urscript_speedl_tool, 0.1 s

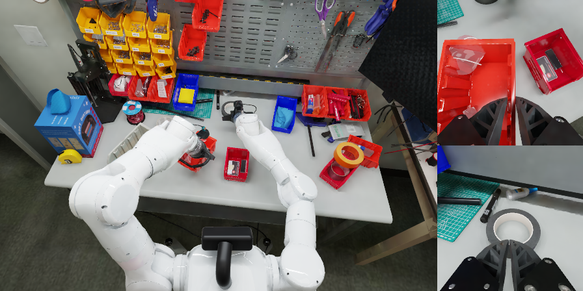R 86 1011 870, -15 60 78, 98 0 19, 0. L -48 931 566, 22 92 33, 84 -1 -54, 10. Camera 1089, 1 84 55, 100 -1 0

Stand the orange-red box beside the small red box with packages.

speedl(in_tool([0.000, 0.015, 0.007, 0.00, 0.00, 0.00]), a=5) # right
rq_move(255) # right
speedl(in_tool([0.001, 0.006, -0.001, 0.00, 0.00, 0.00]), a=5) # left
rq_move(255) # left
